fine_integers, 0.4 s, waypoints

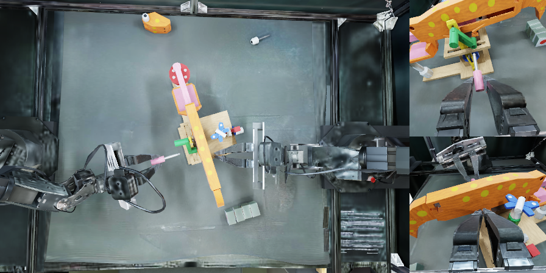R 3 -65 167, 0 97 -25, 100 0 -3, 0. L -14 87 134, 29 -82 -50, -96 -22 -19, 13. Camera 10 10 846, 5 -6 -100, 1 -100 6
276,-6464,16657,-14106,-13677,-10511,0,-1354,8665,13442,17669,-15707,12042,1250

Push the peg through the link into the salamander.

239,-6084,16873,-14091,-13662,-10543,0,-975,7320,13350,17541,-15831,12097,0
